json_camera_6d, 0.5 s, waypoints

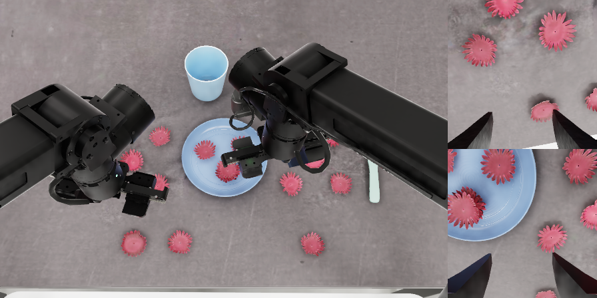R 79 28 704, -3 43 90, 96 -23 14, 52. L -163 79 669, -2 42 91, 97 22 -8, 51. Camera 730, 2 -42 -91
{"right": {"position": [0.079, 0.028, 0.704], "rotation": [-0.272, -0.874, 0.402, 0.962, -0.233, 0.143], "gripper": 0.052}, "left": {"position": [-0.163, 0.079, 0.669], "rotation": [0.230, -0.880, 0.415, 0.973, 0.217, -0.078], "gripper": 0.051}}

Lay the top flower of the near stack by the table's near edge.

{"right": {"position": [0.015, 0.021, 0.721], "rotation": [-0.259, -0.878, 0.403, 0.966, -0.225, 0.131], "gripper": 0.053}, "left": {"position": [-0.214, 0.055, 0.669], "rotation": [0.248, -0.876, 0.413, 0.969, 0.233, -0.086], "gripper": 0.057}}
